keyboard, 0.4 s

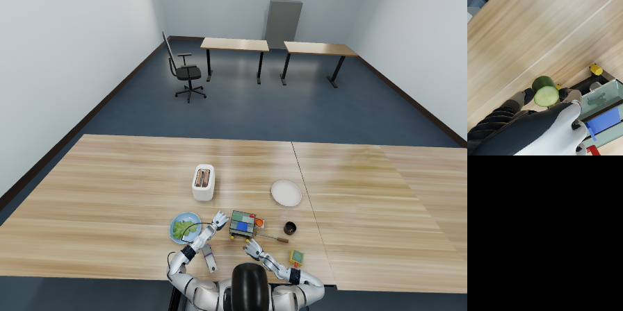R 121 1048 263, -6 97 22, -76 -19 62, 31, tips 7 76 135, 8 121 135, -5 80 89, -20 82 88, -33 86 82. L -20 997 395, 16 96 20, 58 -26 77, 30, tips -5 78 132, -6 122 132, 7 81 87, 20 83 85, 34 87 79. Camera 1147, 2 74 68, 100 -3 0

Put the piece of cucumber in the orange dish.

R> d43 r8 w19 e12 x16 L> z3
